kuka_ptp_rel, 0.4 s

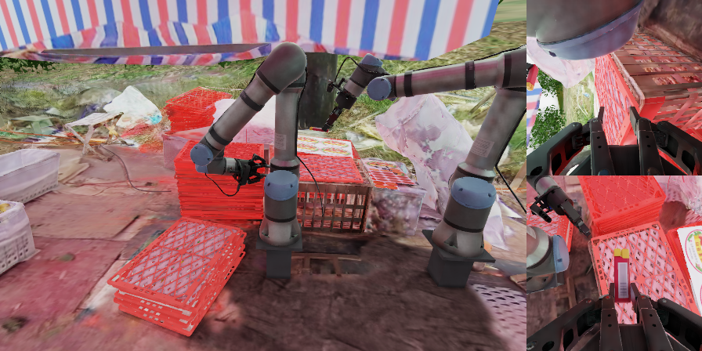R joints -27 -83 -108 -49 97 -12, 338 133 516, 12 48 -87, 97 -24 0, 24. L joints -4 -90 -137 -116 58 263, 279 374 329, 47 -84 -26, -7 26 -96, 38. Camera -866 293 791, 92 8 -39, 9 -100 0

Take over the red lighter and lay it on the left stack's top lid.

R: GRIP(0.2)
L: PTP_REL {A1 0.88, A2 2.05, A3 2.41, A4 -4.79, A5 0.80, A6 0.50}
L: GRIP(44.8)
